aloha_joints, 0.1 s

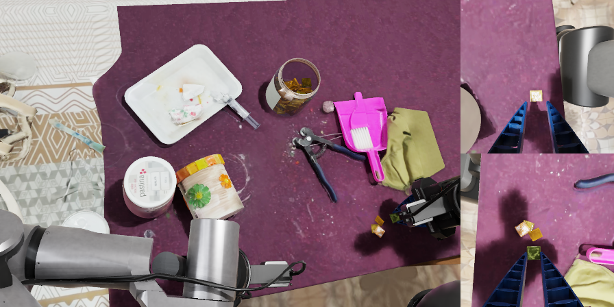R joints -60 -91 88 -104 74 -46 1, 273 -337 45, -6 25 -97, 96 28 1, 18. L joints -50 49 -75 -138 -132 -77 -97, 162 57 48, -1 -26 -97, -100 -1 1, 27. Camera 156 190 859, 30 -18 -94, -5 -98 17
[-0.865, 0.859, -1.310, -2.409, -2.299, -1.339, -1.697, 0.27, -1.046, -1.597, 1.542, -1.809, 1.290, -0.803, 0.015, 0.18]

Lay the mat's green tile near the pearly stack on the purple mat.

[-0.859, 0.903, -1.307, -2.434, -2.297, -1.323, -1.683, 0.27, -1.055, -1.602, 1.546, -1.859, 1.330, -0.795, 0.090, 0.11]
